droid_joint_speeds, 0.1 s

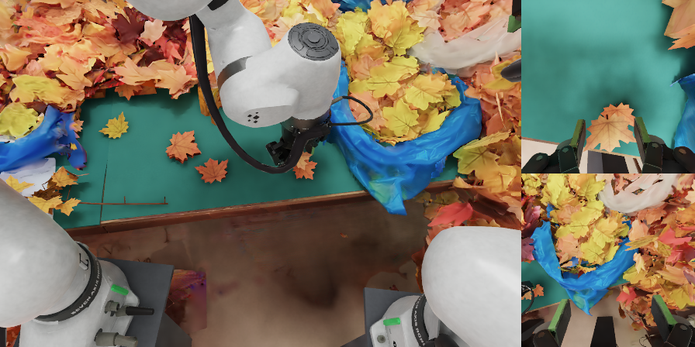R joints -4 -64 -6 -161 -3 126 -6, 347 -358 401, 49 -1 -87, 2 -100 2, 86. L joints -27 14 -18 -144 29 162 -104, 333 -57 55, 14 -4 -99, 56 -82 11, 54. Camera -119 -9 703, 52 3 -85, 11 -99 3

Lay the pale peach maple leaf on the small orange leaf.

[0.00, 0.00, 0.00, 0.00, 0.00, 0.00, 0.00, 0.00, -0.05, 0.08, 0.09, 0.00, 0.11, 0.09, -0.03, 0.57]
